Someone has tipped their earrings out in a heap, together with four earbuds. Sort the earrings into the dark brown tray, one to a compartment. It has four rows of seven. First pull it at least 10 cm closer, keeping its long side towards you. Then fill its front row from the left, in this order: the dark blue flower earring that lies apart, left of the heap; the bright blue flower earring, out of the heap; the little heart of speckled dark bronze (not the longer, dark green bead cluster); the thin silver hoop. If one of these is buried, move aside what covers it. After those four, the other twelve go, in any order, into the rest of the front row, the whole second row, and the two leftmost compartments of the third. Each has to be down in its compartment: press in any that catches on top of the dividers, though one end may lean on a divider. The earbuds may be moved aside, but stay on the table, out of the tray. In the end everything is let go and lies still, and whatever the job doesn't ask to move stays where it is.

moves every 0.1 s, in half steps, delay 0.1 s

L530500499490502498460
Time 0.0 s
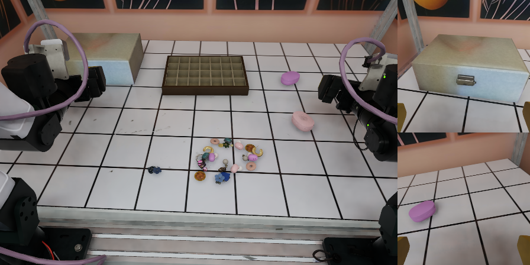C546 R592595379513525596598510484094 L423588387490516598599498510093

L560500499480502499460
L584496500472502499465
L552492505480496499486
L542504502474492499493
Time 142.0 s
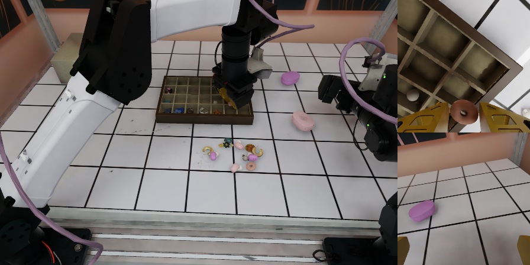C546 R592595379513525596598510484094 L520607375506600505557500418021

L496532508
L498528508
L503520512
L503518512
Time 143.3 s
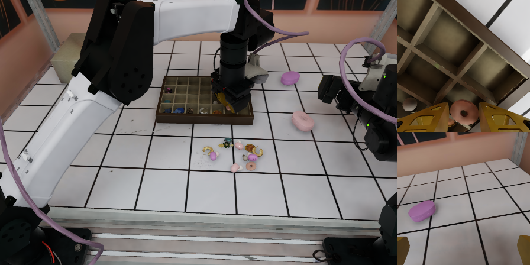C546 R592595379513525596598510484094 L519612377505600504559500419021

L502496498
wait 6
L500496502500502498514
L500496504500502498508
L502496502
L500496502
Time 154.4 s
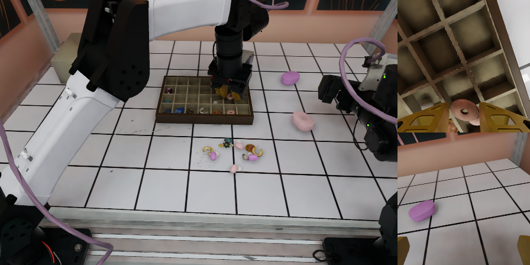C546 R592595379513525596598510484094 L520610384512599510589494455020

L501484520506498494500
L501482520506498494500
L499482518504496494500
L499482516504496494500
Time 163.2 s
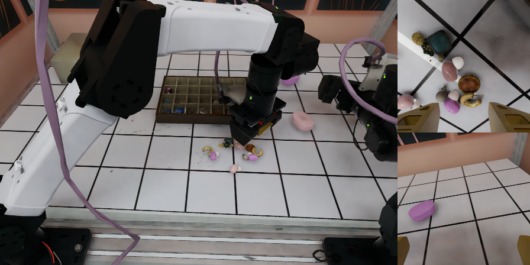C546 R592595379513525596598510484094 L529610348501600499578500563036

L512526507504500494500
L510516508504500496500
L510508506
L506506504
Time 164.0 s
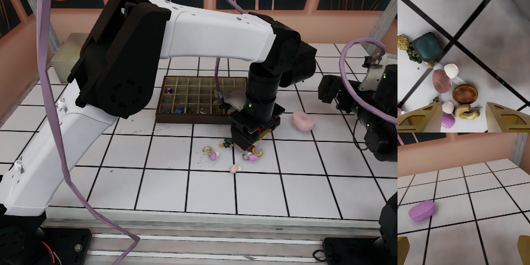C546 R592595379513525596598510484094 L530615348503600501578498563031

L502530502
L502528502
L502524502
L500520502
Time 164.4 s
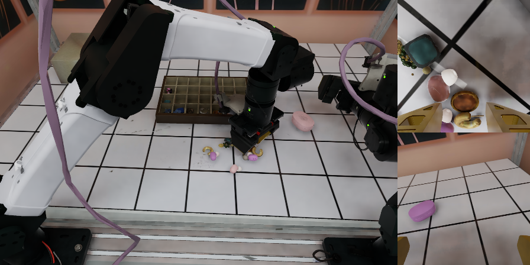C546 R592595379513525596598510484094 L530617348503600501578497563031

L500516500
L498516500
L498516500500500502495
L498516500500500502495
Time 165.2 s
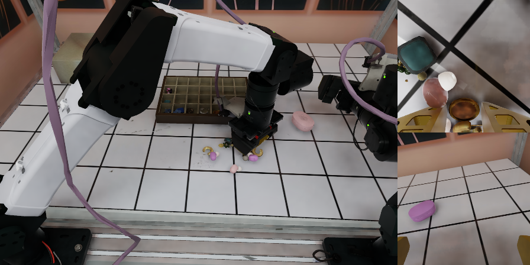C546 R592595379513525596598510484094 L530619348503600501578498563024

L500502502500500500495
L500502502500500500495
L498498508500500500509
L495494516
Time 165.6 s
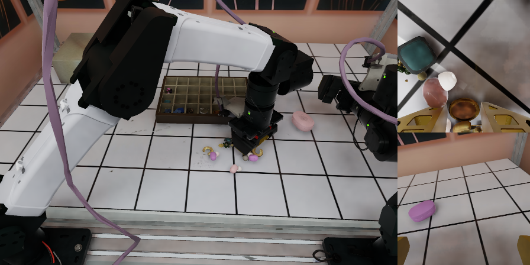C546 R592595379513525596598510484094 L530619348503600501578498563023

L495484518
L495474516
L495430514
L490388510
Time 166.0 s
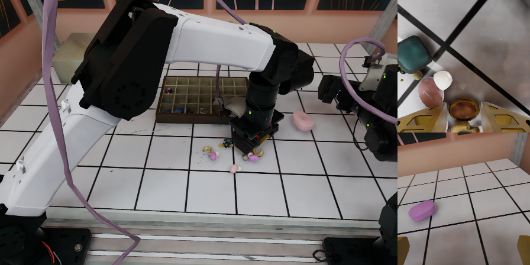C546 R592595379513525596598510484094 L531618349503600501578497563024

L486396509
L474430501
L462472494495500512500
L464480496494500510500
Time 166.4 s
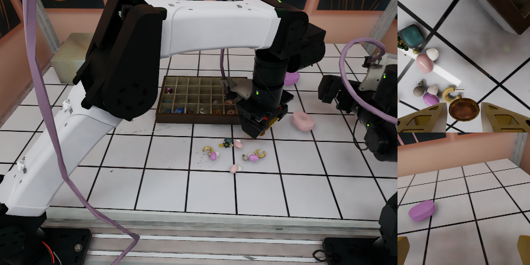C546 R592595379513525596598510484094 L534608350507600503578493562024

L472480501496500506500
L474480501496500506500
L478480501
L486480501
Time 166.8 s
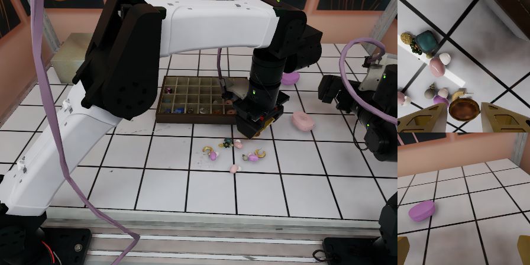C546 R592595379513525596598510484094 L531608350503600501578497563024

L498480500
L504480502
L508482502504500494500
L506486502504500494500
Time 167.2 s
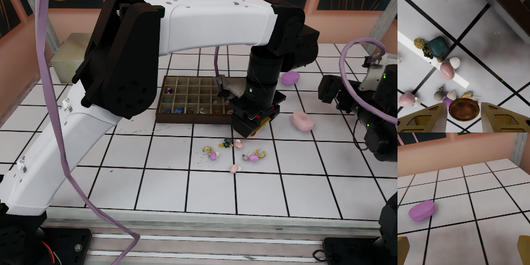C546 R592595379513525596598510484094 L529607350501600499578500563024

L506488502
L506490502
L504496502
L504502500
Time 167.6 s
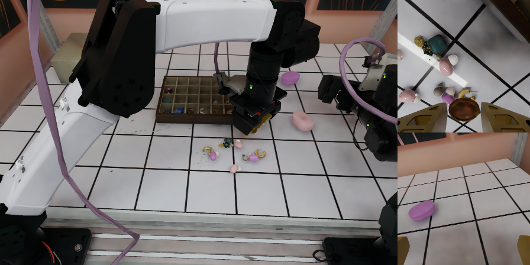C546 R592595379513525596598510484094 L529605350502600500578498563024

L504506500
L506506502
L506502504
L504502502
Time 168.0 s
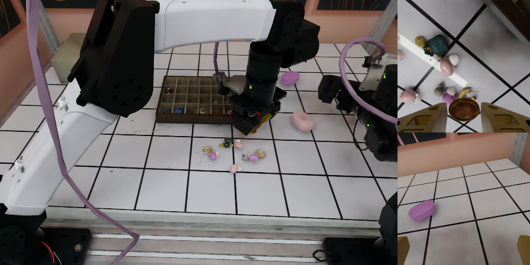C546 R592595379513525596598510484094 L529605350502600501578498563024

hold
hold
hold
hold
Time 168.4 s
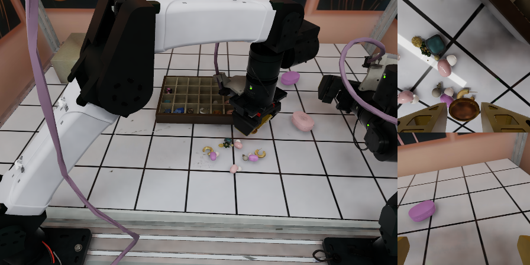C546 R592595379513525596598510484094 L530605350503600501578497563024

hold
L499498518502514500500
L498496534506528500500
L498494548508540498500
L497498558510546498500
L495504562512550499500
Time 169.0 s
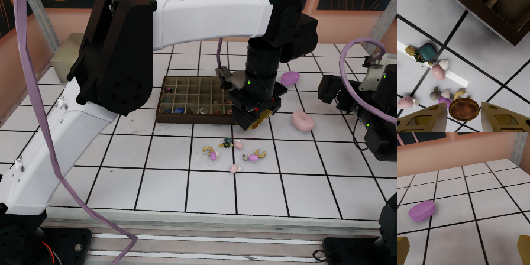C546 R592595379513525596598510484094 L530603354506600502584494553024

L497512560512554501500
L503514562512556499500
L505520562512556499500
L503530564510554502500
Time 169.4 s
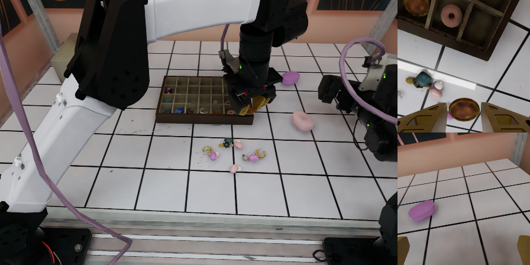C546 R592595379513525596598510484094 L529600361510599506594489532024

L503538562510554504500
L505540562510554504500
L505540556510552504500
L506538544508542504500
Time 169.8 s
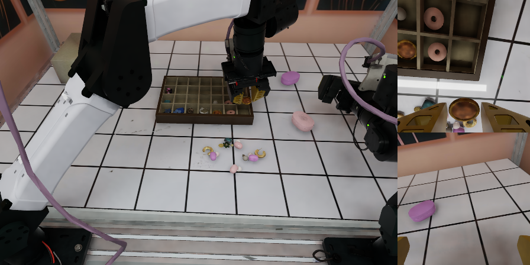C546 R592595379513525596598510484094 L528599369513599509599487508024

L506546534506538502500
L509552526504534502500
L509558522504530502500
L507558518502528502500
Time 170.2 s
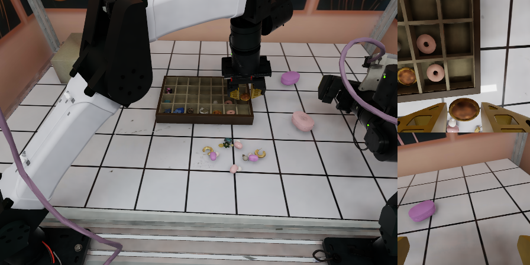C546 R592595379513525596598510484094 L528601373514598511599487490024

L507558516502520500500
L509548514502512498500
L511542513500508498500
L513524513502504496500
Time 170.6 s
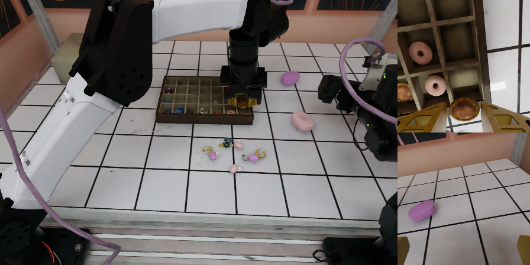C546 R592595379513525596598510484094 L527607374513599510598489481024

L513518513502504496500
L509518512
L506520510
L506520508
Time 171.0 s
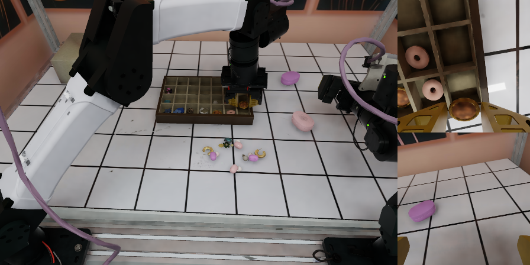C546 R592595379513525596598510484094 L528608374514598511597488480024

L504520508
L504520506
L502520504
L500520500
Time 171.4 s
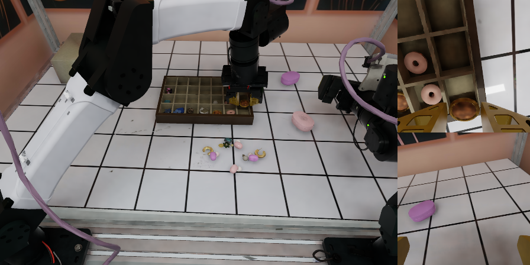C546 R592595379513525596598510484094 L528607376515598512597487479024

L500520498
L500518498
L500512498
L500506498
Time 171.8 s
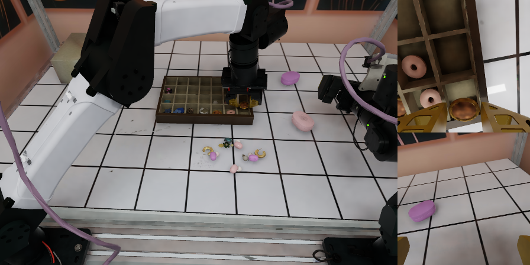C546 R592595379513525596598510484094 L528610376515598511597488479024

hold
L500494500
L500494500
L500494500
L500494500
L500494500
L500494500
L500494500
L500494500
L500494500500500498514
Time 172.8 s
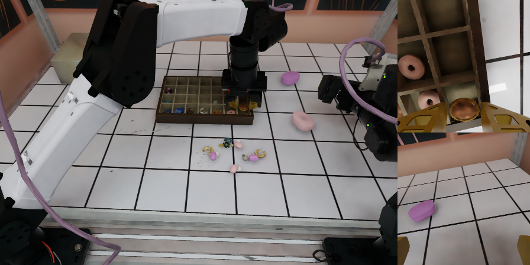C546 R592595379513525596598510484094 L528611376514598510597488479024

L498494502500500498508
L498494502
L498494502
L500464500
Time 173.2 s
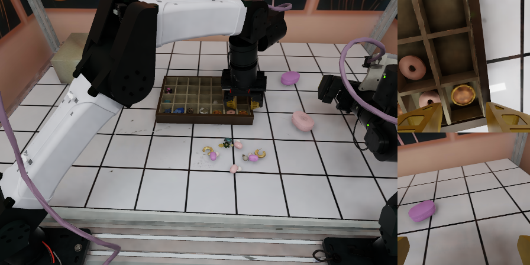C546 R592595379513525596598510484094 L528611376515598510597488480032

L500436498
L509436470500508502510
L509460435494514510510
L501496402487520521506
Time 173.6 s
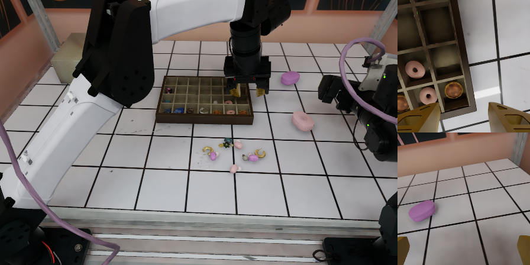C546 R592595379513525596598510484094 L530602377519597513596484479038

L504498408489520519500
L505492406491522516500
L501490406491522518500
L497484404491522518500
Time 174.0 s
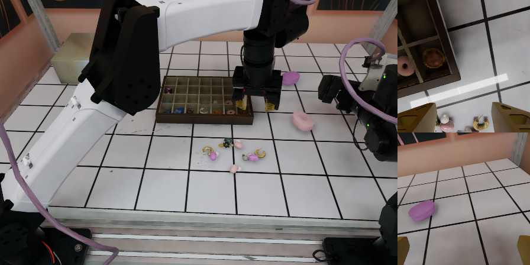C546 R592595379513525596598510484094 L533604365513599507595489470041

L496478420495518514500
L497484430495518512500
L493490442495516512500
L489492446495514512500
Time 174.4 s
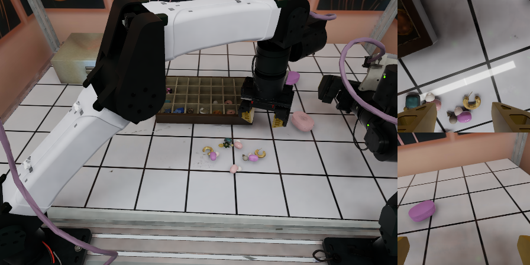C546 R592595379513525596598510484094 L536604354508600503592493460041

L489496448495514512500
L490498450495512512500
L488500455495512512500
L486500461495510512500
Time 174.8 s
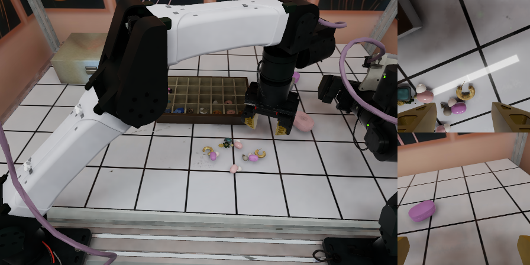C546 R592595379513525596598510484094 L537605349506600501589495456041

L484500467495508512500
L485506473496506510500
L485512477496504510500
L485516479496504508500
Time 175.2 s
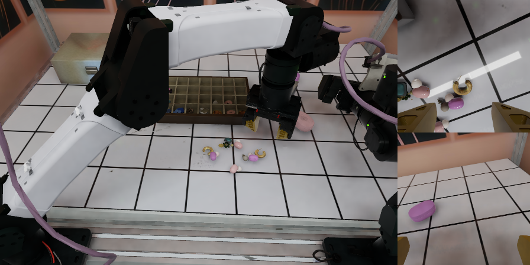C546 R592595379513525596598510484094 L536606347505600500589496454041

L493506482498504504500
L499498486
L506488490
L506486490
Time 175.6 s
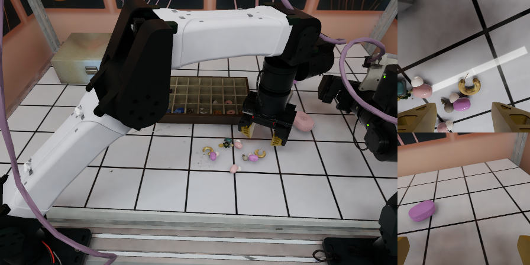C546 R592595379513525596598510484094 L534609346501600498589499454041

L506486490
L505486488
L504486490
L502488492
